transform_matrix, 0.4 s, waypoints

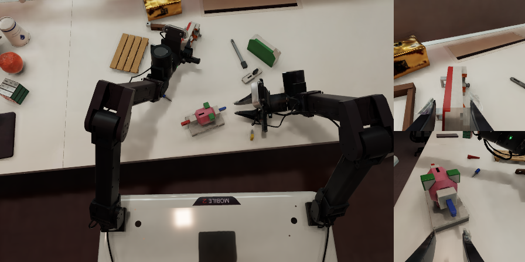R 327 -84 65, 2 95 -32, 100 -2 1, 27. L 576 88 84, 89 -37 -26, -38 -92 0, 38. Camera -36 55 902, 33 0 -95, -3 -100 -1
right matrix: -0.002 1.000 0.023 0.327 0.320 -0.021 0.947 -0.084 0.947 0.009 -0.320 0.065; gripper: 0.027
left matrix: 0.240 -0.380 0.893 0.576 -0.096 -0.925 -0.368 0.088 0.966 0.003 -0.258 0.084; gripper: 0.038

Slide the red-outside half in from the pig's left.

right matrix: 0.000 1.000 0.024 0.327 0.321 -0.022 0.947 -0.084 0.947 0.007 -0.321 0.065; gripper: 0.028
left matrix: 0.245 -0.374 0.894 0.611 -0.091 -0.927 -0.363 0.076 0.965 0.008 -0.261 0.073; gripper: 0.040
